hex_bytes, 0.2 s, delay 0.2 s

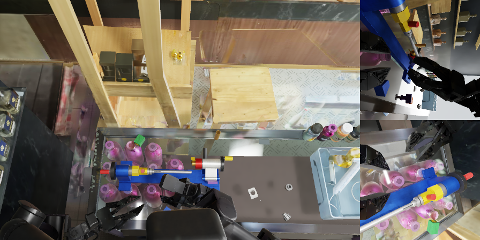R -29 1240 230, -51 83 22, 34 -4 94, 44. L -131 1270 191, 86 18 49, 49 0 -87, 28. Camera 1342, 2 92 39, 100 -2 0

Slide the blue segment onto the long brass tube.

6C77087BC7509018E3904800800800800800800BBA
